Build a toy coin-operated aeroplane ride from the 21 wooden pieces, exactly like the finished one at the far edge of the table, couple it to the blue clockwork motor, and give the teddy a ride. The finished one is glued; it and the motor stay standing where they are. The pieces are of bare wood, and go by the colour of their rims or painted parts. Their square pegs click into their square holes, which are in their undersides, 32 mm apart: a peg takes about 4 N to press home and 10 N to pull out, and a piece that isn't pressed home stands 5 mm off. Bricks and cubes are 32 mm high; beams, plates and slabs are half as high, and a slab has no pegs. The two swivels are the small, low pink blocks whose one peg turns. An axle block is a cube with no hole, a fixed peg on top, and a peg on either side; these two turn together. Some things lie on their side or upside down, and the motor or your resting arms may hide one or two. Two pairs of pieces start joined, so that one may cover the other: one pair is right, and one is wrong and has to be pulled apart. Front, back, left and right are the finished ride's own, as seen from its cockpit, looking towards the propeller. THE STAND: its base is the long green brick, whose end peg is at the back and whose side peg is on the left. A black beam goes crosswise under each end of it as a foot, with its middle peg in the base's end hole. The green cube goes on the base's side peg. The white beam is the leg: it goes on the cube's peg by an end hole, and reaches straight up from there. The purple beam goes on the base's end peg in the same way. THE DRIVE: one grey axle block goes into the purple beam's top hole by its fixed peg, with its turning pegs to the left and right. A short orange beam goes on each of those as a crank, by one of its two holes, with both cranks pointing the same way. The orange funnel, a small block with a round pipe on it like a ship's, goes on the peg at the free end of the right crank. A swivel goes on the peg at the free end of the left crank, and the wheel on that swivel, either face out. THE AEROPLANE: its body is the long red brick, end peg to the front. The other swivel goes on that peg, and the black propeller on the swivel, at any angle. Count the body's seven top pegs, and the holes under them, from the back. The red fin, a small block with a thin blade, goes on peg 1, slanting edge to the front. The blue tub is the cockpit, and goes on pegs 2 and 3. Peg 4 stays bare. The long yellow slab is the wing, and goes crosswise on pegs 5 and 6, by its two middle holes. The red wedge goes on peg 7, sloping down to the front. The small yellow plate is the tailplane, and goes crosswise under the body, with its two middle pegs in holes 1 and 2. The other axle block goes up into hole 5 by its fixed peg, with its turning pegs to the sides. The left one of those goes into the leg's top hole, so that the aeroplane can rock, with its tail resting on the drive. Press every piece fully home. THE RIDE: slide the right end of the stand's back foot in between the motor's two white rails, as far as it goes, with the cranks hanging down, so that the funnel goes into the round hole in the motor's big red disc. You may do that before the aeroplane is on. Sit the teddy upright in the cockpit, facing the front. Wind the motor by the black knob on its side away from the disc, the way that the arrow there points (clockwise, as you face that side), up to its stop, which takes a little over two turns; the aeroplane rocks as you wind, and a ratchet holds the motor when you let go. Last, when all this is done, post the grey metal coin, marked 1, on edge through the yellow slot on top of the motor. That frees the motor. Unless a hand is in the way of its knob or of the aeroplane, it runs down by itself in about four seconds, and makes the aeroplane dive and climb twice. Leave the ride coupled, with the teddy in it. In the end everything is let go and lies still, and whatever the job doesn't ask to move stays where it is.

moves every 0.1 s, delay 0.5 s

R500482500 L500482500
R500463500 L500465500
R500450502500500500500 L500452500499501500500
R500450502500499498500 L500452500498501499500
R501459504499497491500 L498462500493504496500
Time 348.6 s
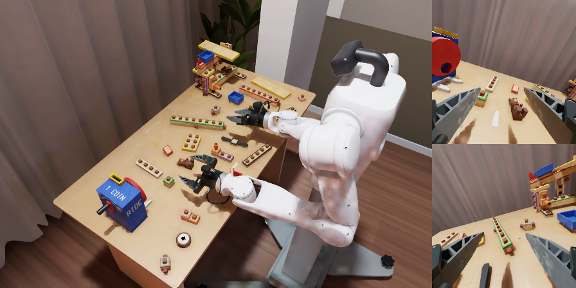C545 R513729533413518546549531581081e636706462 L466728455417512555549470582082e586705380

R502467508499495486500 L497474500488507493500
R503470513500494484500 L495476499487507493500
R503470515500494484500 L494476500487507493500
R503470518500494484500 L492476501486507492500
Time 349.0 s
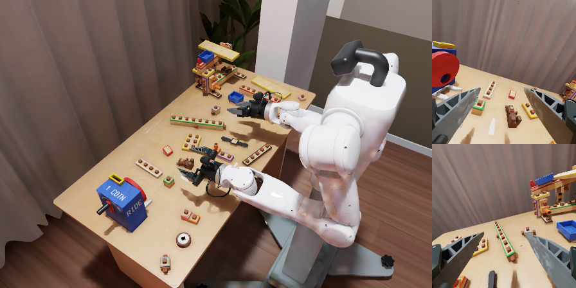C545 R513717533413521545549530581081e636706462 L466716455418515555550471582082e586705379

R503470520499495484500 L490474501485508492500
R508479520500492477500e518446646 L489474502486508493500
R513480524500491471500e511422649 L492482499481510491500e384449433
R519480530501490467500e504403641 L491484497477511488500e379427441
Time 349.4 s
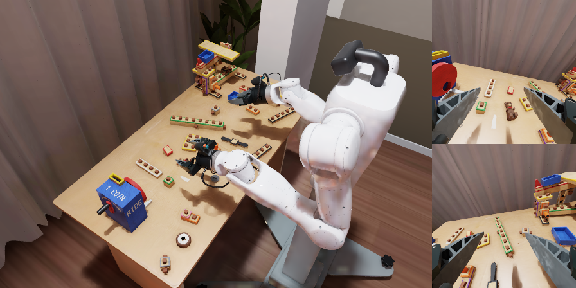C545 R514707534417542536549523584081e632708472 L466708455427535558554478581082e577707377

R524478537501491463500e499386629 L488484494474511487500e383414455
R531475544502492462500e498373611 L485482489472511487500e392403468
R537472549502494462500e500360592 L482480484471510487500e405394479
R542469554502496465500e503352568 L479477479472508488500e423387486
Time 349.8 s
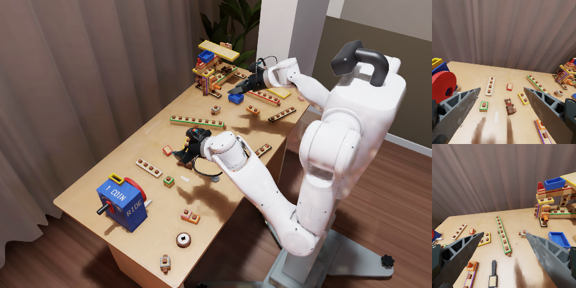C545 R513698537420552529545522587081e630703498 L463700457436549559559482579082e554704371

R544467555502498468500e506341543 L477474476474507490500e442385493
R557463553499505475500e524363521 L479471473478505491500e463383495
R573458553496511480500e542380505 L484470472480504490500e479373499
R588455552495518484500e560404494 L494466457485499491500e499390485
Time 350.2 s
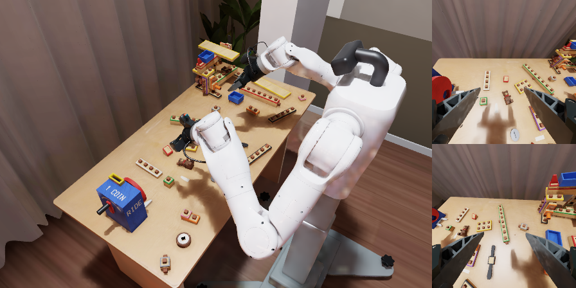C545 R513695537433573515535513593081e629680529 L464696461453568556568488572082e524685360

R598456544493521488500e572426484 L502462439489494491500e517403470
R602458533492522491500e577449477 L511462425492490491500e533423455
R601463519491521493500e577473474 L522465419495488490500e544440447
R597466508490519495500e573492472 L533470420497488490500e552453444
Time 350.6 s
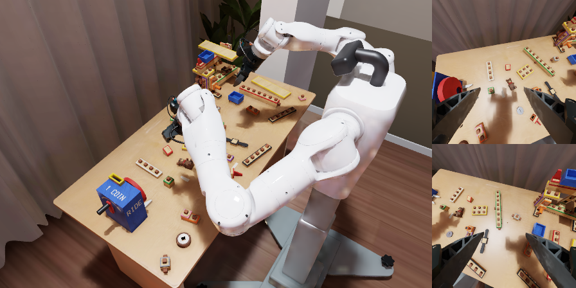C545 R519690541453587512527502596081e628648544 L462691459469585541576497564082e504653358

R592470499491519496500e573476462 L541474423499489490500e563448447
R568478494492513499500e557473465 L535481442500491491500e554459459
R554483494492508500500e544430450 L528486456502493493500e545468468
R558482495491509500500e540410433 L528487455502492493500e549466470
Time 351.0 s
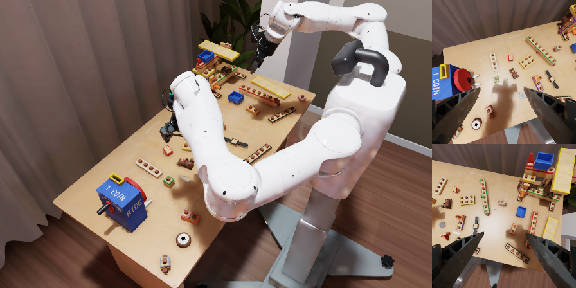C545 R537682551466593515538498593081e638629543 L463685450474591531577500564082e503632356

R569479502493513498500e536402419 L528487455501493494500e555459476
R570478510495515498500e531417419 L523487460500493496500e552460483
R561479514498515499500e522440429 L516489466500494498500e545466490
R535485512501509499500e510471460 L506494482
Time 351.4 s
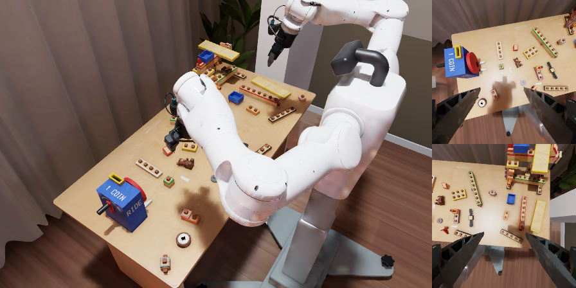C545 R556676553474595515549500587081e652619535 L471679432478594525572498569082e516617344

R511495504502503499500 L501498494
hold
hold
hold
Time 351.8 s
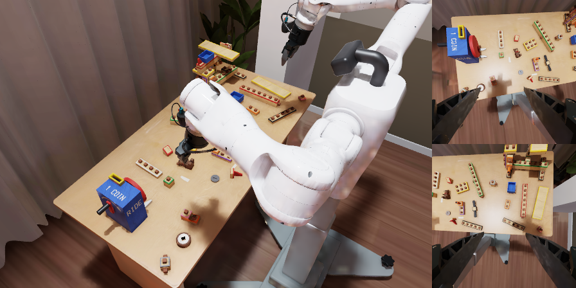C545 R572672550477597508556506583081e659595519 L480675419484596524567492574082e530605338

hold
R490509489500499501463 L502500516503505501460
R480519479501499502463 L505500532506511502460
R471531467502497502476e471480500 L508501550510517502472
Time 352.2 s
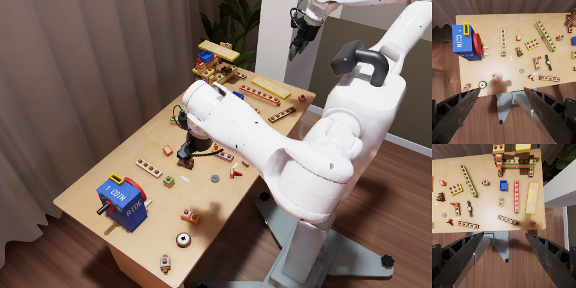C545 R578670552479597511560505580081e661588510 L481674416484596524565492575082e536601337

R466537461503497502495e461479503 L509501559512520502490e473511512
R467542457503497500500 L510502563513520502500e474500520
R467543456502496501500 L509504560511520503500
R466543455502496501500 L510514559512521503500
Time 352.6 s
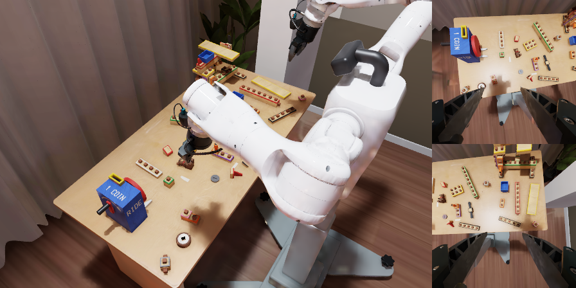C545 R575672550477597511561505579059e659587510 L481674420483595527569492572059e533603337

R465543455502496501500 L509523557512520503500
R465543454502496501500 L509540545511520502500e473503532
R466544454501496501500 L507551535510521502500
R467544454501495501500e429532522 L506561524510520501500
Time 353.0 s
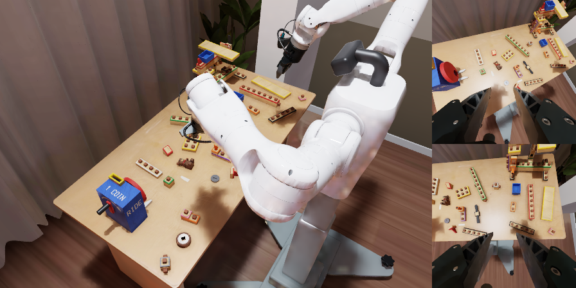C545 R560685536471594516559504581045e645582513 L485673444489587547587485548040e523607342

R466544455502496501500e430543520 L505564519510520502500
R464544453501497502500 L505568515510519502500
R464544453501496502500 L504567515510519502500e473541538
R465543454502496502500e438553494 L504566514510519502500e476548539
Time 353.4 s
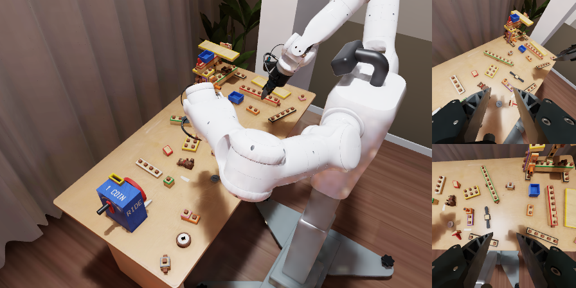C545 R544700520465592519556504583045e621584522 L488682466502576565598485516040e512609354

R465542455502496502500e446559493 L503563516510519502500
R471537459500498501500 L503555513507515502500
R476530467501498501500 L502545510506512502500
R482521476e479531489 L501533508505509501500
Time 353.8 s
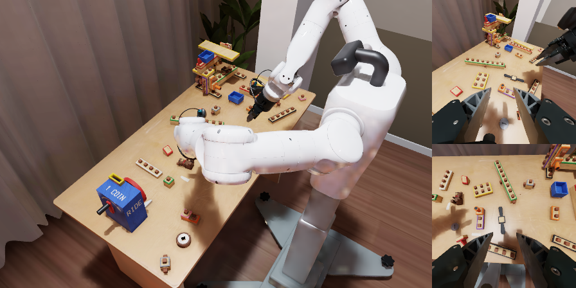C545 R529716504461589522553503585045e593598526 L490705476519564574598490483040e501618368

R486516481501498501500e487528495 L501527506504507501500
R493510489 L500514504502504501500
R498504494 L499506501
Le500504496
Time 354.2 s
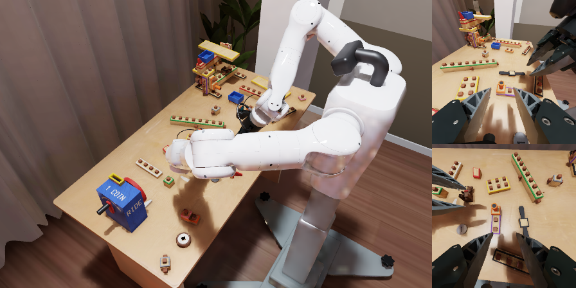C545 R516730490457587524550501586045e573616522 L491727482536554576591497458040e494634384

Le500503495
hold
hold
hold
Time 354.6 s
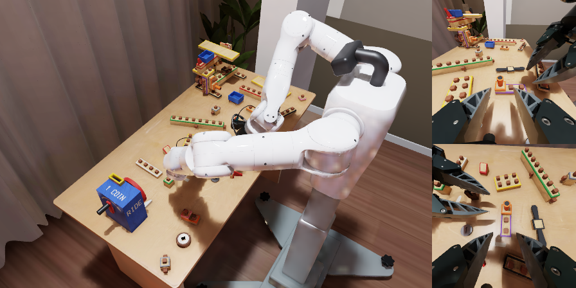C545 R512735484456587524548500587045e568624518 L492735484542551575587500451040e494643391

hold
hold
R498510502 L502509505
R496521504 L505519509
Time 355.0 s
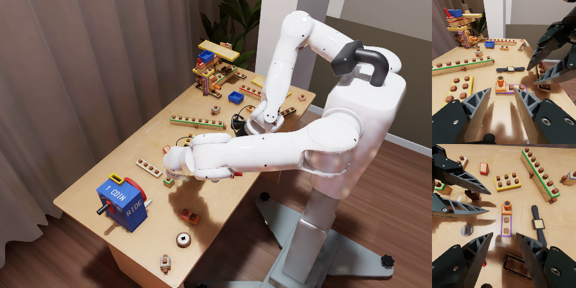C545 R511735484456586524549501587045e567624518 L492735484542551575587501450040e494644391

R497529506500501499500 L508524513
R498530507 L508523514500501499500
R496525506e498523500 L508517514
R494521506e499520501 L509512514
R496516504 L507508512
R496511503 L506506510
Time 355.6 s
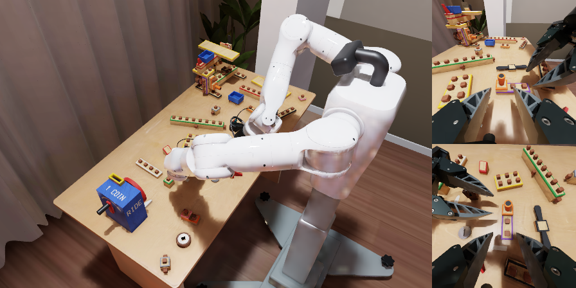C545 R510740485455586524549501587045e566628518 L492740486542551575587501451040e495647393

R499507501 L503504506
R500504501 L502501503
R500502500500500500460 L501500501500500500460
R500501501500500500460 L501500501500500500460
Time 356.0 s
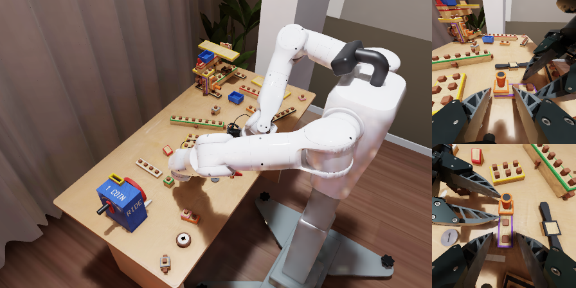C545 R507749487456586524549500587045e565635517 L495746491543551575586500450040e496653399

R501501500500500500469 L501500501500500499470
R500501500500500500470 L501500501500500499470
R500501500500500500470 L501500501500500500470
hold
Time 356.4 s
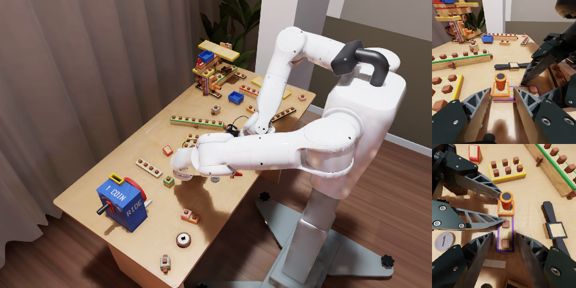C545 R507751487456586525550501587038e565637517 L496747493543551575586501450035e497654401

hold
hold
hold
hold
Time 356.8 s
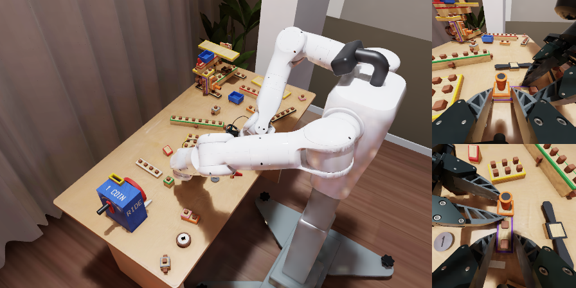C545 R507751488456586525550500587030e565637517 L496747493543551574586500450031e497654401

L501499500
L501498499
L501496499
L501495499
L501493500
L501491501
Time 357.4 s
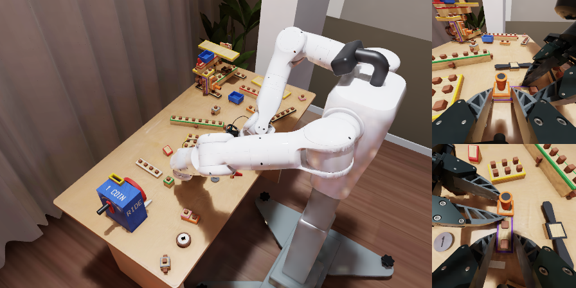C545 R507751488456586525550500587030e565637517 L496747493543551575586500450031e497654401

L502489501
R502501501 L502487502
R502502502 L502485503
R503502502 L503483503
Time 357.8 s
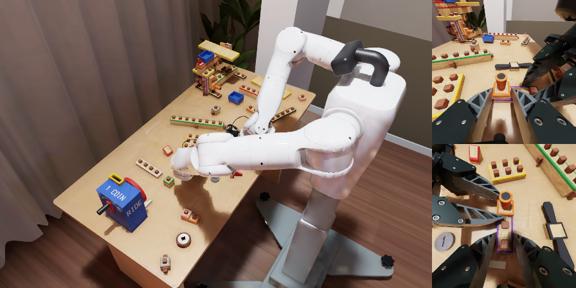C545 R506751487456586525550501587030e565637517 L496747493542552574587500451031e496653400

R504503502 L503486503
R504504503 L502490504
R504504503 L502492504
R504504502 L502492504
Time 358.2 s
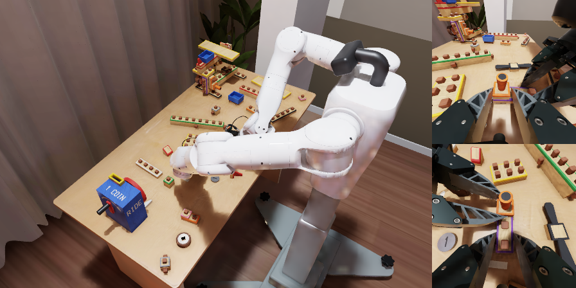C545 R506750487455586524549501587031e565637517 L496745492542553574587500451031e496651399

R504504502 L502493504
R504504503 L502493504
R504504503 L501493504
R504504502 L501494504
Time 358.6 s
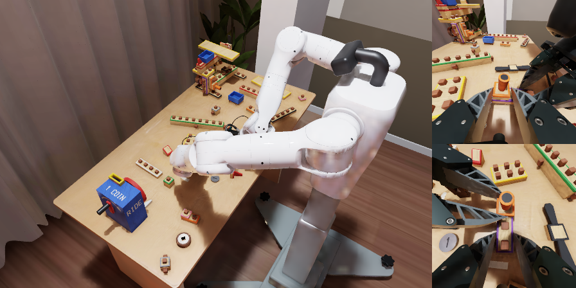C545 R505750487455586524549502587031e565637517 L496743492542553574587500451031e495650398

R504505502 L501496503
R505505502 L501497503
R505505502 L500497503
R504505502 L500498502
R505505502 L500498502
R505505502 L500498502
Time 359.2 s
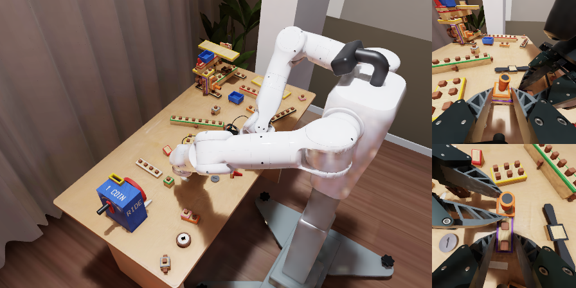C545 R505750487455586524549501587031e565637517 L496742492543552574587500450031e495649398

R505505502 L500498502
R505505501 L500498502
R505505501 L500499502
R505505502 L500499502
R505505502 L500499502
R505505501 L500499502
R505505501
R505505502
R505505502500500498515
R505505501500500498515
R505505501500500498512
L497510492497499501490
L497509492497499501490
L499507494
L500504497
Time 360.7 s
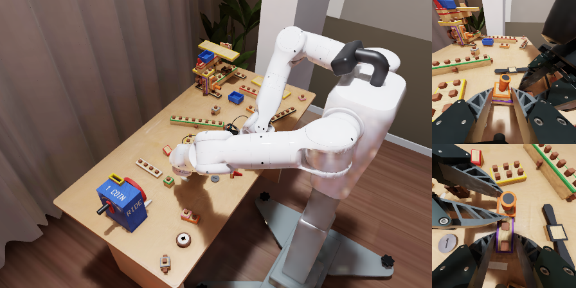C545 R506750487455586525550501587037e565637517 L497740494544550575586500449031e495649398

R501490497500500501500 L500502498
R501480494500500502500
R506471492
R512467492
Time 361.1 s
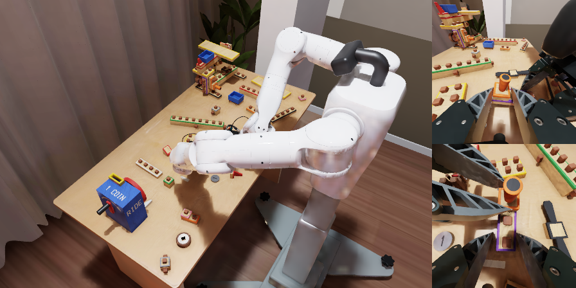C545 R507751487456587525550500587044e565637517 L497740494543550575586501450031e495649399

R508479495 L499497494
R501491499e504498505 L498494489
Re503503504 L495503477
L493512467
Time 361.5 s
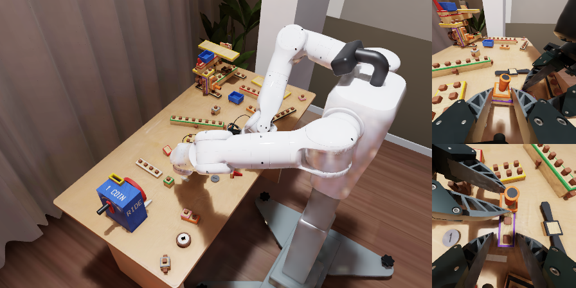C545 R508747486456586524550501587044e565634517 L497741494543551575587500450031e495649398

L494520464
L494521469
L497522479
L501527484
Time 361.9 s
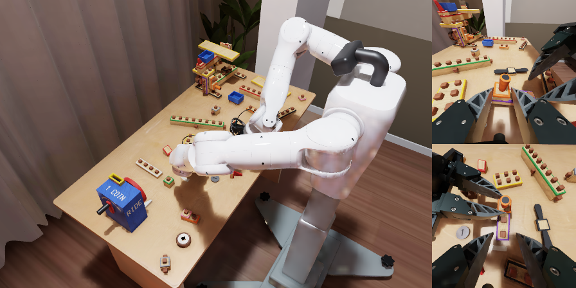C545 R510740484455586525550501587044e567630519 L496740490543551575587501450031e495648396

L505521490498502499490e504516500
L506518492497502499490e503512499
L506517491496501499490
L505517490495500499490
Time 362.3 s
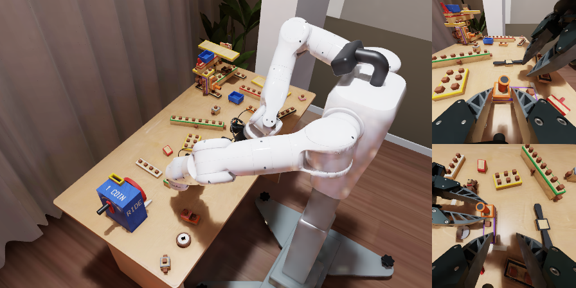C545 R510740484455586525550501587044e567630519 L492744480542549576587502451031e495650391

L505517489495500500519
L505517489495500500519
L505515489496501499516
L506509492497502499500
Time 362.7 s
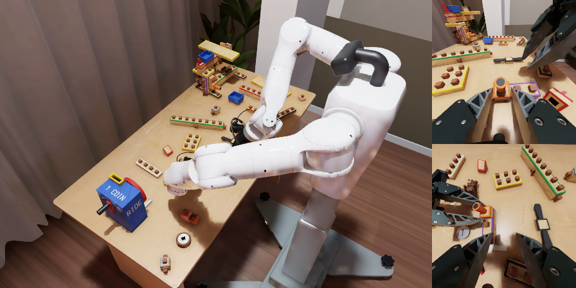C545 R510740484455586525550501587044e567630519 L492746480543547577587503450031e496654391

L507509493497501499500
L508509494
L508509493498502499500
L502503484498502499500
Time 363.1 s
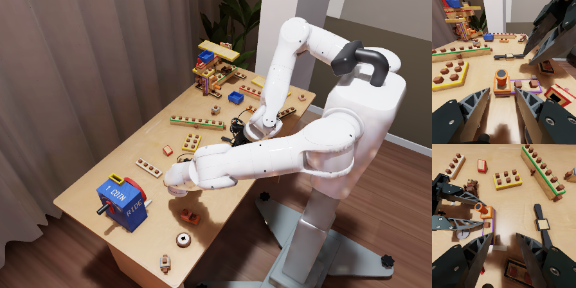C545 R510740484455586525550501587044e567630519 L491749479542549577587503451046e496655391

L497497476497502499500
L490487470493498501522
L484475472490495503521
L483474461483493505512
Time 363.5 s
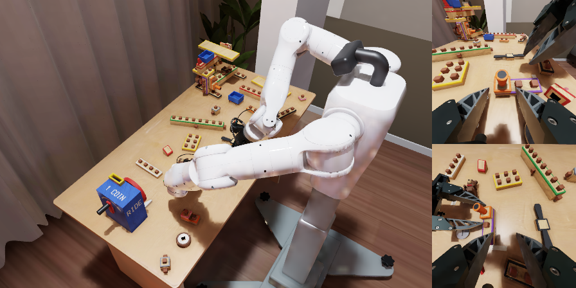C545 R510740484455586525550501587044e567630519 L491749479541549577587502451048e496655391

L483478452477491506500
L483484447475490507500e511465457
L483489446476491507500e513476461
L483492446477490506500
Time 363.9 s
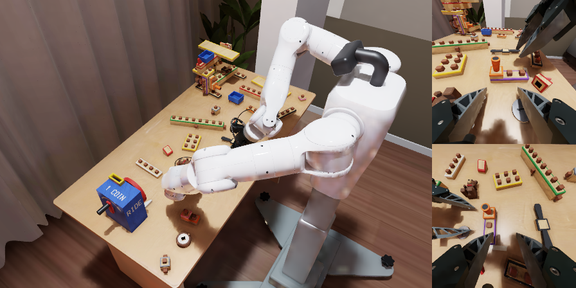C545 R510740484455586525550501587044e567630519 L490748470542554573587499451057e495651386

L483495445476490507500
L484497444475490507500
L484496444475490507500
L483497444475490507500
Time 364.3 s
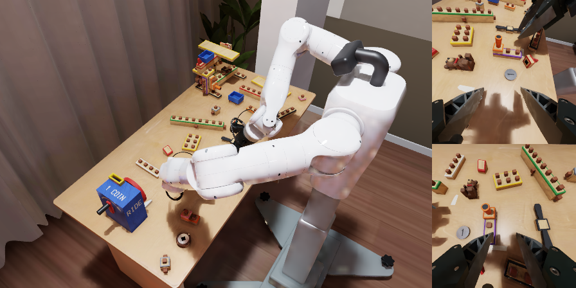C545 R510740484455586525550501587044e567630519 L483742447527581552593491465069e498633369

L484498444475490506500e501497498
L486498452478492505500e499499502
L489499461482493504500
L490499469486495504500
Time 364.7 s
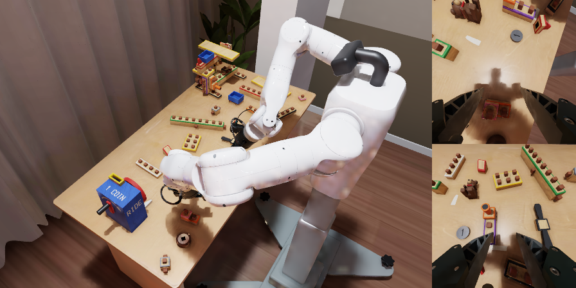C545 R510740484455586525550501587044e567630519 L476741422513597521598491484069e501627361

L492500475489496503500
L496500487494498501500
L499501496e498496507
Le499496505
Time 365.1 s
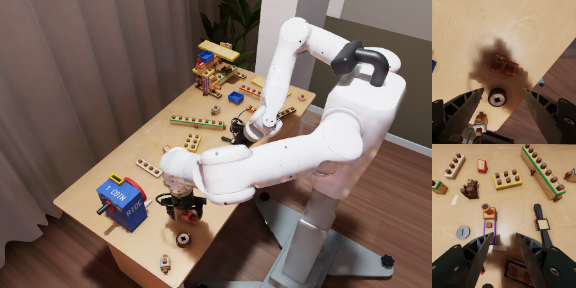C545 R510740484455586525550501587044e567630519 L470741403505600491600495498069e502625360

hold
hold
hold
L500511499500498500500
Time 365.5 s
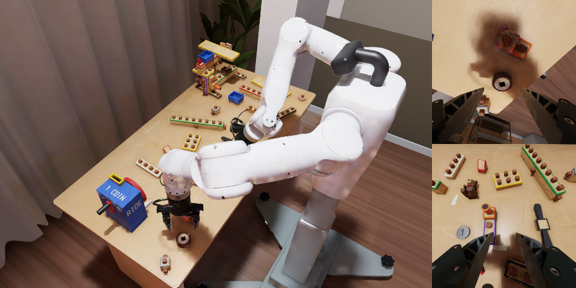C545 R510740484455586525550501587044e567630519 L467740393501597476600500504069e501624363

L501523497499497500500
L503526495
L503522495
L502515496e496502511
L501511497e496499512
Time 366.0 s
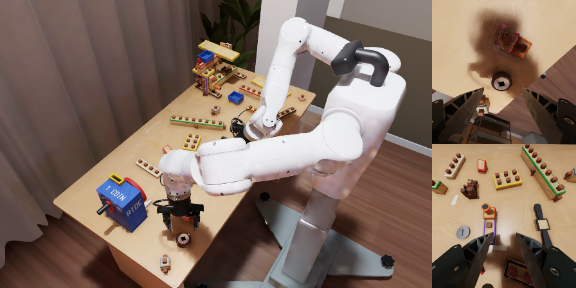C545 R510740484455586525550501587044e567630519 L467741392502597476600500505069e500624364

L499506497
L500503498
L501502499500500500460
L501501499500500500460
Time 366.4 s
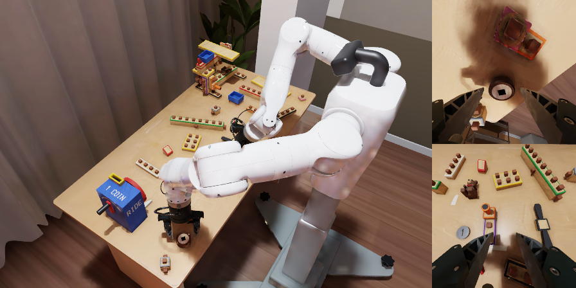C545 R510740484455586525550501587044e567630519 L468750391502597475600499507069e499628367

L501501499500500500460
L501501499500500500460
L502501500500500500460e499498504
L502500500500500500460e499497504
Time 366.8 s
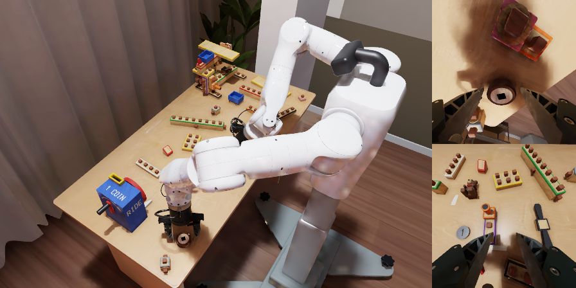C545 R510740484455586525550501587044e567630519 L467752390502597475600500507062e498628369

hold
hold
hold
hold
